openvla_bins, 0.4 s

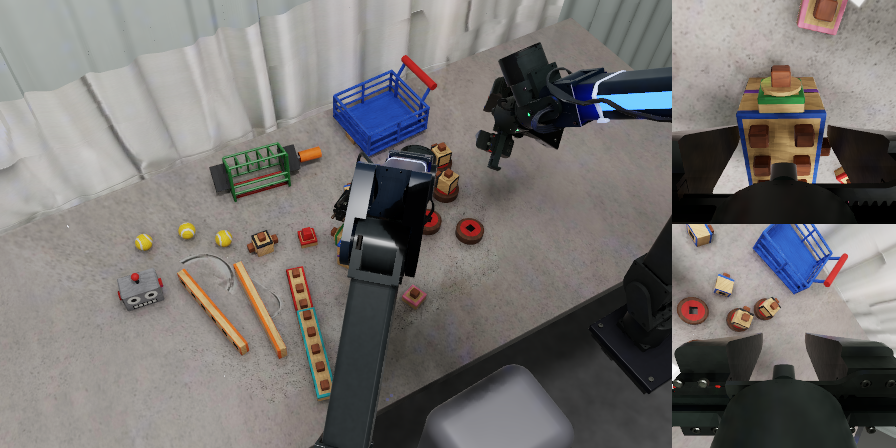R 252 -172 1138, -25 -2 97, 30 -95 6, 45. L 75 48 1184, -22 49 85, -48 70 -53, 77. Camera 1037, -1 -59 -81

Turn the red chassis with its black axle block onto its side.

128 128 128 128 128 128 139 130 119 112 126 130 131 239
